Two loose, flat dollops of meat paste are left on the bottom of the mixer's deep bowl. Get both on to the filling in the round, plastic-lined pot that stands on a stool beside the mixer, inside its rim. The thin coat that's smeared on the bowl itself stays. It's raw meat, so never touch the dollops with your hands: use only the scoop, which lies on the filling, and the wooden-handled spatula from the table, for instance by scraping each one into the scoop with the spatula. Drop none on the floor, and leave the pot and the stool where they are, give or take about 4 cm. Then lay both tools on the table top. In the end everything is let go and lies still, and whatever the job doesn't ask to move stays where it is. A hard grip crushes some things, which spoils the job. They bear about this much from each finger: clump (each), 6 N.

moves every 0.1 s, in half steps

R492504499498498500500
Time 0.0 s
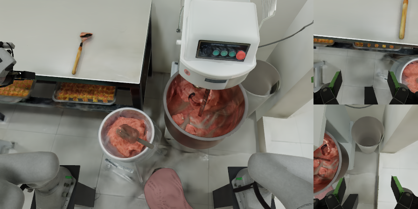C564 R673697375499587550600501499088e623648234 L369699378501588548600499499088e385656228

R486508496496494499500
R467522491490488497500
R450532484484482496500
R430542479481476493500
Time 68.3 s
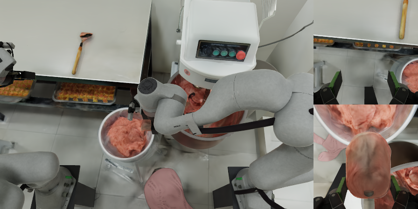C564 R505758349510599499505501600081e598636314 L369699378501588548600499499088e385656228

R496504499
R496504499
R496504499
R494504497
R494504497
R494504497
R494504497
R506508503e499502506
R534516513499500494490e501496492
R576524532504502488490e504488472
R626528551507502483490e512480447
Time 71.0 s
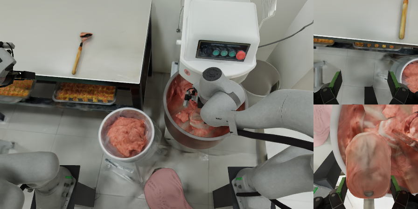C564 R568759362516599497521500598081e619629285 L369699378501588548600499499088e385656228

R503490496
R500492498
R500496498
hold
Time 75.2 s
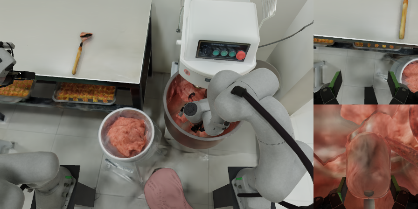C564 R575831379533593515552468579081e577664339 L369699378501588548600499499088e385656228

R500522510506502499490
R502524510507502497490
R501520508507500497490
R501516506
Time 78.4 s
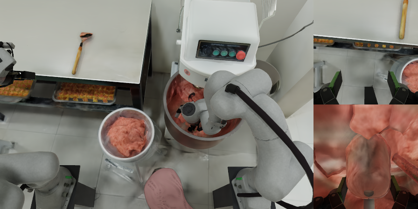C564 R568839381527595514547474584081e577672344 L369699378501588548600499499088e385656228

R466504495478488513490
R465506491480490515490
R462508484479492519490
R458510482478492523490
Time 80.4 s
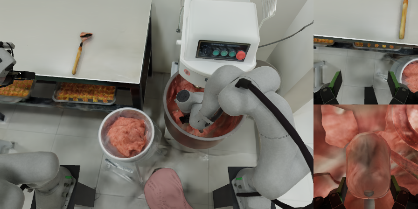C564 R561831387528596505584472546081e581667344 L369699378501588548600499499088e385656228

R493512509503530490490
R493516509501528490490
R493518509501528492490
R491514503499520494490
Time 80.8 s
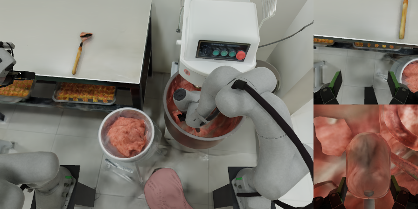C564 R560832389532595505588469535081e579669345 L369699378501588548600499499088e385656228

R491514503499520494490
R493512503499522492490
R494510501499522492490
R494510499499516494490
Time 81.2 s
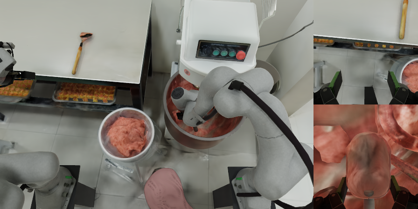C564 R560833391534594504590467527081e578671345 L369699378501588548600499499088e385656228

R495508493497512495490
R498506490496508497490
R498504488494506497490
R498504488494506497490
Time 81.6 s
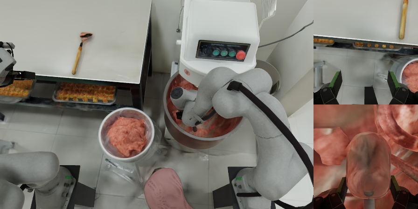C564 R560834391534594504591466524081e577672345 L369699378501588548600499499088e385656228

R498502490496504497490
R497502493
R499502496
hold
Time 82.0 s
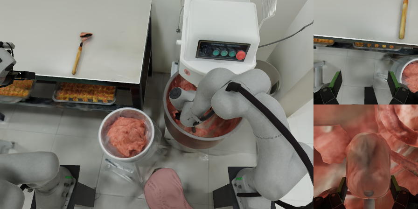C564 R559834390535594502591465523081e576672345 L369699378501588548600499499088e385656228

hold
R504500503
hold
hold
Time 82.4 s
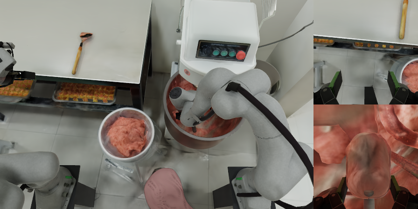C564 R559834390535594502591465524081e576673345 L369699378501588548600499499088e385656228

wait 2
R495506505
R495510509500502498490
R494520515
R493528517
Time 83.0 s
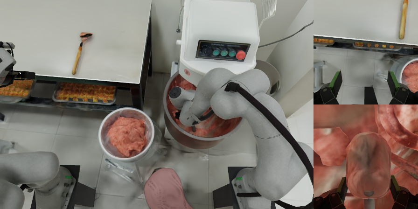C564 R559835392536593502591465523081e576674345 L369699378501588548600499499088e385656228

R494532513
R497532510
R498522498496496501490
R500514488491494507490
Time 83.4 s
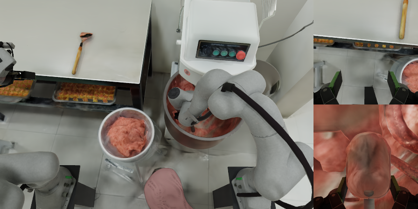C564 R558839392536593501590465524081e575678347 L369699378501588548600499499088e385656228

R500502476488490512490
R499496467485490518490
R500492458483488522490
R501488450480488523490
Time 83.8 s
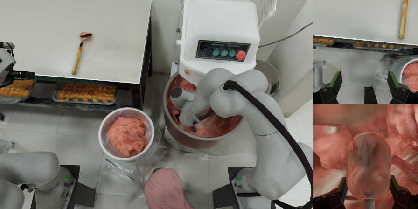C564 R559840391532595498590471532081e578678349 L369699378501588548600499499088e385656228

R503484442481490521490
R500480435483490520490
R498480431485490518490
R498478431487490516490
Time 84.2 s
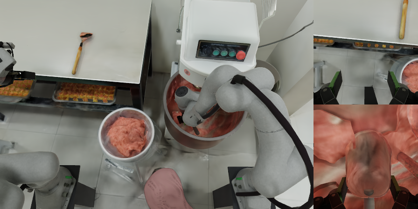C564 R559841386525596492590480539081e583676351 L369699378501588548600499499088e385656228

R498478431487490516490
R500476433488490514490
R502474436488490514490
R501474437490492515490
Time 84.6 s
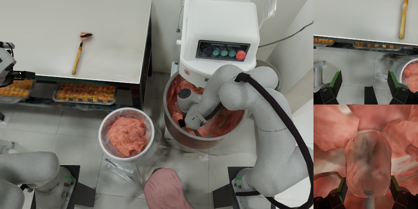C564 R560841380522597488588486545081e586675352 L369699378501588548600499499088e385656228

R507466451492492511490
R516458460497494508490
R517444482506494503490
R512432502514492500490
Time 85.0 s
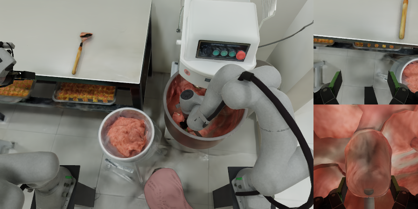C564 R561839376520597487587488547081e587673351 L369699378501588548600499499088e385656228

R509438520517488496490
R508448527519482493490
R504462525517482492490
R503472519515484492490
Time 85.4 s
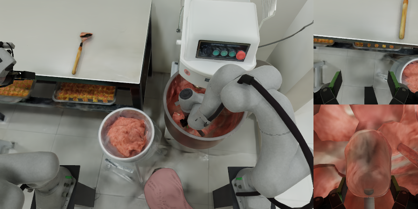C564 R561834381524597495583483553081e584669348 L369699378501588548600499499088e385656228

R504478515513490494490
R502480516513492496490
R501482520513492496490
R501484522513492496490
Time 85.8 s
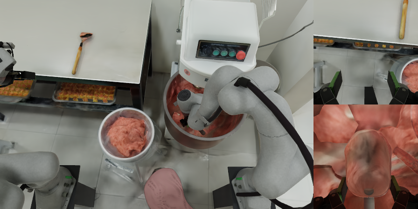C564 R561834383526596499580479557081e582669346 L369699378501588548600499499088e385656228

R500486524513492496490
R499486518511494496490
R499488510509496497490
R499490506507498497490
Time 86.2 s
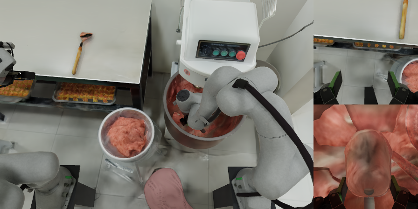C564 R561833385527596502577477559081e580669345 L369699378501588548600499499088e385656228

R502490502506500499490
R504490503506500499490
R504492503506500499490
R504492503
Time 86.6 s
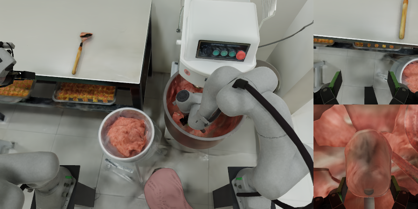C564 R561833386528596503577476559081e580669345 L369699378501588548600499499088e385656228

R502492500
R500492498
R500492498
R500492498
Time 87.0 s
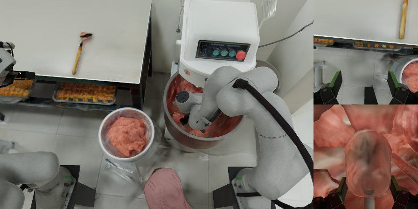C564 R561833386528596505577475558081e580669345 L369699378501588548600499499088e385656228

R501492496
R501494496
R503496494
R503498494
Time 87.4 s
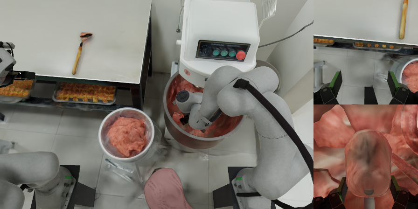C564 R561832386528596505577475558081e581668345 L369699378501588548600499499088e385656228

R503500494
hold
hold
hold
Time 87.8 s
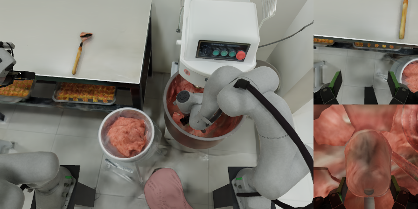C564 R562832385528596504577475558081e581668344 L369699378501588548600499499088e385656228

hold
hold
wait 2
R497504510502498498490
R497508518503496496490
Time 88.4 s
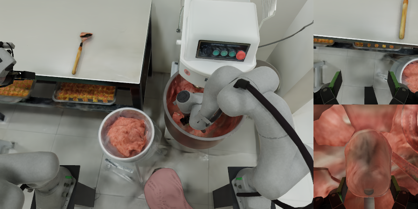C564 R562832386528596505577475558081e581668344 L369699378501588548600499499088e385656228

R493514533505492493490
R491520549507488491490
R487526559510486489490
R489536563508486487490
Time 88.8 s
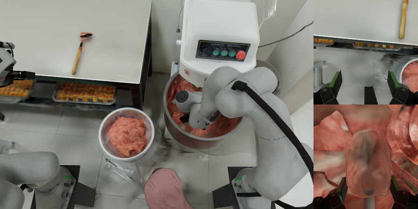C564 R561831391529595510573471561081e579668344 L369699378501588548600499499088e385656228

R490548551506488489490
R492554541503492490490
R495558534503494492490
R496558528503494494490
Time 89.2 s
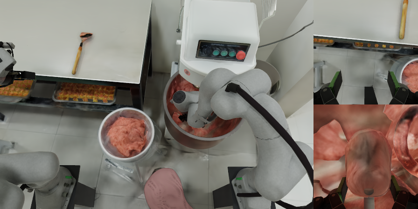C564 R560835395531594513570468563081e576672344 L369699378501588548600499499088e385656228

R497552522499494494490
R496546516497492495490
R500534502491488495490
R503522490485482492490
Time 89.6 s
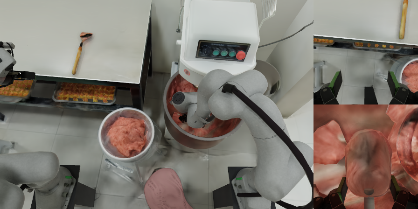C564 R561838395533594513568467566081e575675345 L369699378501588548600499499088e385656228

R507514481479478489490
R508508473475478488490
R509504469473478488490
R511498469471480490490
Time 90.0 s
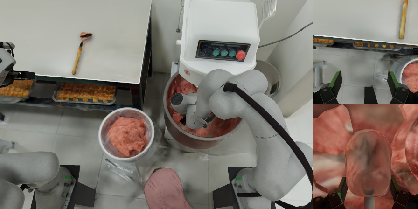C564 R562838391537593510558469575081e576675346 L369699378501588548600499499088e385656228

R511496467475484494490
R509496465478486499490
R512498461481490503490
R513498453483492506490
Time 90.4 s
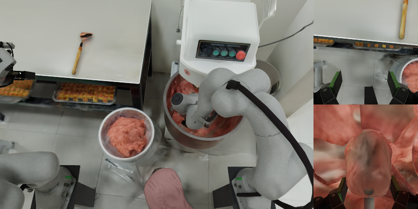C564 R564838388538592506553473581081e578675347 L369699378501588548600499499088e385656228

R512500449482492509490
R512500449484492512490
R511498451484490512490
R513496453486490512490
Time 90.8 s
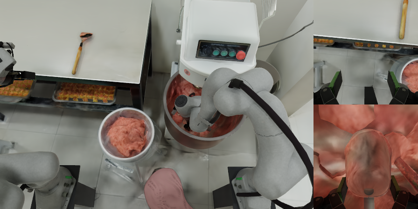C564 R566839382534594503551479583081e580673347 L369699378501588548600499499088e385656228

R517490466486490510490
R520482477488490510490
R523468483488488510490
R522456487486484512490
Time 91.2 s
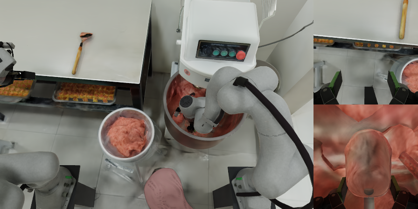C564 R569837378530595500549484586081e583670347 L369699378501588548600499499088e385656228

R520452485486482512490
R517452484486482512490
R510466487489488508490
R503478490493492507490
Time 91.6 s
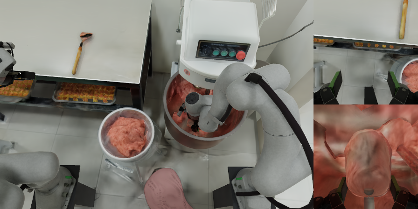C564 R572832377527596498544490589081e589665347 L369699378501588548600499499088e385656228

R497490493493494505490
R495496495495494503490
R493500495495494503490
R494500497495496503490
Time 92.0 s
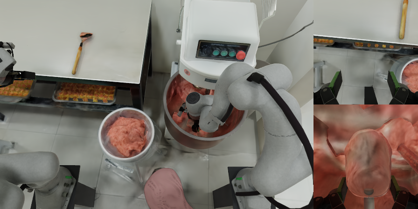C564 R572831376526597498543491590080e590664347 L369699378501588548600499499088e385656228

R496500499495496503490
hold
hold
hold
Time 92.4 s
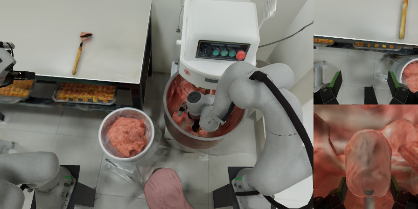C564 R572831377524597496541493591080e591664348 L369699378501588548600499499088e385656228

hold
hold
hold
hold
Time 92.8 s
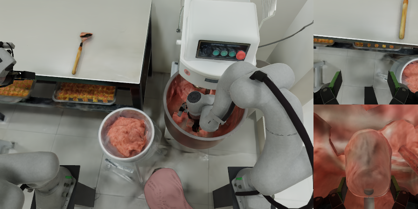C564 R571831376524597496541493591080e591664347 L369699378501588548600499499088e385656228

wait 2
R493500507505508495490
R486500514509514493490
R472500526518526487490
R462502539525534481490
R456506552531540482490
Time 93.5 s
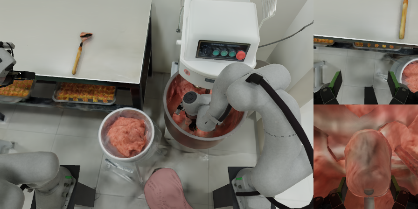C564 R568830379528596500550485585080e587664345 L369699378501588548600499499088e385656228

R452514562532542487490
R461526569530542490490
R473538575527540494490
R485550573523532495490
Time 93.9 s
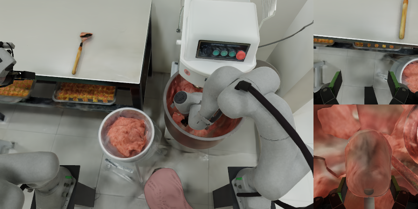C564 R561829387532594508564472572080e580666342 L369699378501588548600499499088e385656228

R492558570521524497490
R496560556514516498490
R495558548510512498490
R492556537506508499490
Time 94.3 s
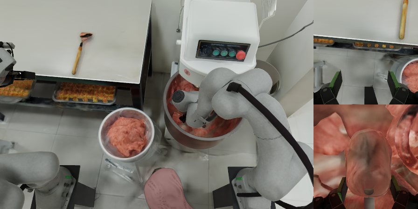C564 R561834393534594511568468566080e577672344 L369699378501588548600499499088e385656228

R493554531504506501490
R493548519500502502490
R494544511495500503490
R492536497491494509490
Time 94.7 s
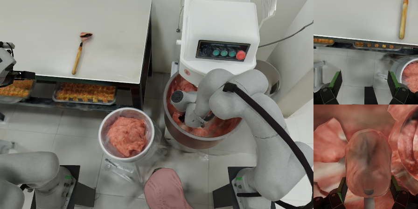C564 R560837394534594510568468566080e576675346 L369699378501588548600499499088e385656228

R488530486486490514490
R491522476484488512490
R498518471482488509490
R502514474485492506490
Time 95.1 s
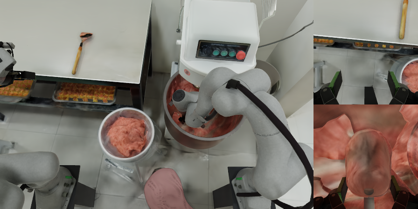C564 R559839392530595506565475572080e578676348 L369699378501588548600499499088e385656228

R504510474488494502490
R508506475490496500490
R510504473488496498490
R510502471488496496490
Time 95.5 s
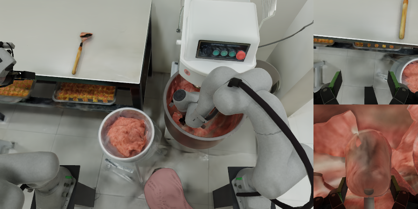C564 R559839390529596503563478574080e580676349 L369699378501588548600499499088e385656228

R513500470489496494490
R515498468489494494490
R512498472490496497490
R512500473490498497490
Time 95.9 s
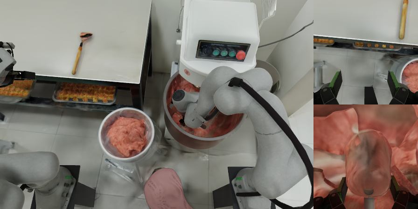C564 R560839389531595501561479576080e580675349 L369699378501588548600499499088e385656228

R511500477492500499490
R511500479494500499490
R511500481
R509500483
